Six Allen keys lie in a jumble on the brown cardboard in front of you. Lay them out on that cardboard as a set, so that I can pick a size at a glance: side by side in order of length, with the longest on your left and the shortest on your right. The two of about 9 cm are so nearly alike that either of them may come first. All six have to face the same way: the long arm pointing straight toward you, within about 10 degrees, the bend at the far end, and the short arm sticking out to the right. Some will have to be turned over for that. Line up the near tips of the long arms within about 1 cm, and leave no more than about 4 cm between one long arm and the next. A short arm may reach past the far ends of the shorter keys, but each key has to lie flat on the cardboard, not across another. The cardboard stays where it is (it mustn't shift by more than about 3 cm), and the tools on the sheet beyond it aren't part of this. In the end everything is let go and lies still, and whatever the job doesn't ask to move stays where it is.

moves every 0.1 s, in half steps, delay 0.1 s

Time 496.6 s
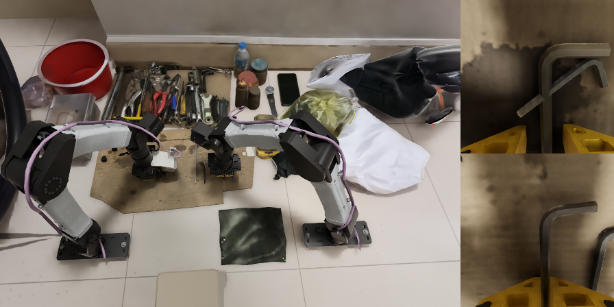C561 R496712350502600497600498504004 L434718348498600502508502400023

R500500500500500500514 L502500499500500500482
R500500500500500500510 L502500501500500500492
L505500503
L505500503
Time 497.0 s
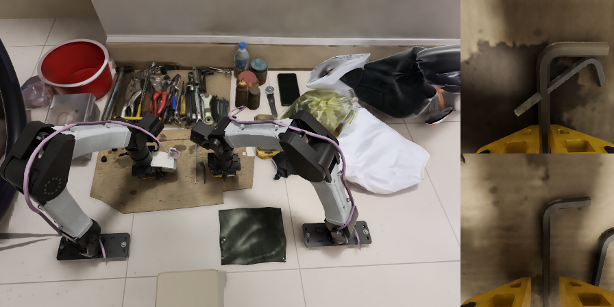C561 R496712351502600497600498504018 L434718348498600502508502400006

L505500503
R500492500503500503500 L504500505
R497482503504500505500 L504500507
R493454506508502512500 L505498519
R490424509512502520500 L506498529
R507404511517502524500 L509496539
R528396511520502528500 L508496545
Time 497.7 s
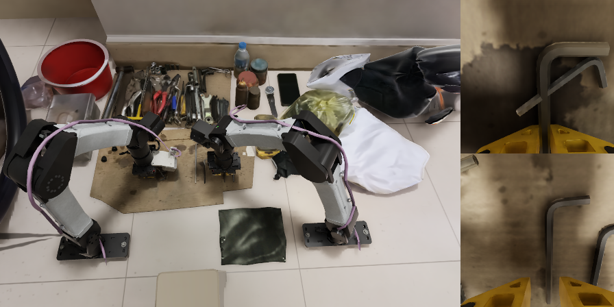C561 R495706351497600500600503504018 L434718349497600499508500400006

R567400509521504525500 L507496542505500496500
R593404516523506525500 L505496534507500496500
R612400521530508525500 L503496526508500498500
R616396522534508524500 L504496522506502498500
